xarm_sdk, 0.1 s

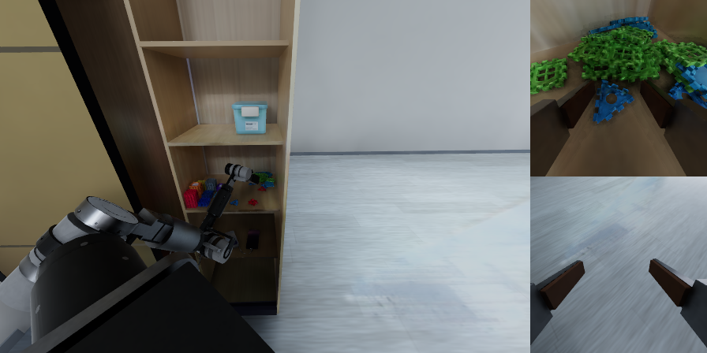R 703 -486 -211, 75 -1 -66, -2 -100 0, 74. L 813 720 20, 75 20 -63, 25 -97 0, 51. Base. Head 40 29. Camera 113 35 584, 67 57 -48, 64 -77 -1
right.set_servo_cartesian([703.3, -486.3, -210.6, -180.0, -48.4, -1.1])
right.set_gripper_position(850)
left.set_servo_cartesian([813.2, 719.8, 19.9, -179.8, -50.7, 14.4])
left.set_gripper_position(582)
base.move(0.0, 0.0, 0.0)
head.move(40.0, 28.6)

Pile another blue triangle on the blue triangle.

right.set_servo_cartesian([703.3, -486.3, -210.7, -180.0, -48.4, -1.1])
left.set_servo_cartesian([813.1, 719.7, 19.1, -179.8, -50.7, 14.4])
left.set_gripper_position(536)
